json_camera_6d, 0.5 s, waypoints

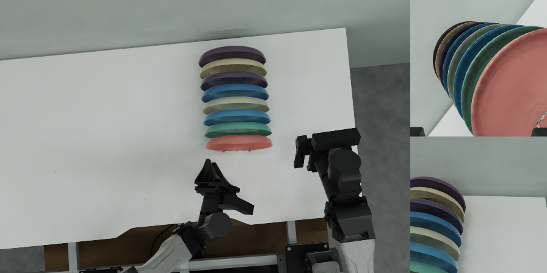R 256 12 1069, -12 -73 67, 99 -14 3, 73. L 14 77 1234, 23 -92 33, 64 40 65, 23. Camera 1415, 0 -6 -100
{"right": {"position": [0.256, 0.012, 1.069], "rotation": [-0.071, -0.667, -0.742, 0.990, -0.139, 0.030], "gripper": 0.073}, "left": {"position": [0.014, 0.077, 1.234], "rotation": [0.731, -0.065, -0.680, 0.644, 0.396, 0.654], "gripper": 0.023}}

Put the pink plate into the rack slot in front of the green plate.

{"right": {"position": [0.256, 0.012, 1.069], "rotation": [-0.071, -0.668, -0.741, 0.990, -0.139, 0.030], "gripper": 0.073}, "left": {"position": [0.003, 0.097, 1.212], "rotation": [0.718, -0.069, -0.693, 0.662, 0.377, 0.648], "gripper": 0.022}}
